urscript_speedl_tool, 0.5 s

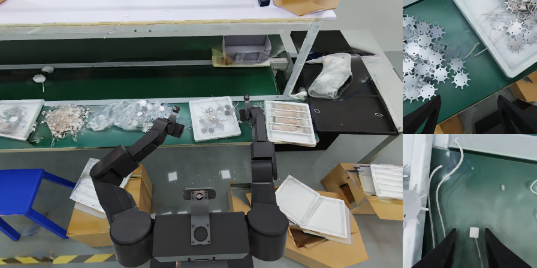R 245 1070 861, -14 81 58, 98 1 22, 35. L -130 977 697, 24 84 49, 90 0 -43, 68. Camera 1083, 0 83 56, 100 0 0

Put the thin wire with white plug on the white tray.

speedl(in_tool([0.000, 0.000, 0.001, 0.00, 0.00, 0.00]), a=5) # right
rq_move(163) # right
speedl(in_tool([0.001, -0.001, 0.002, 0.00, 0.00, 0.00]), a=5) # left
rq_move(77) # left
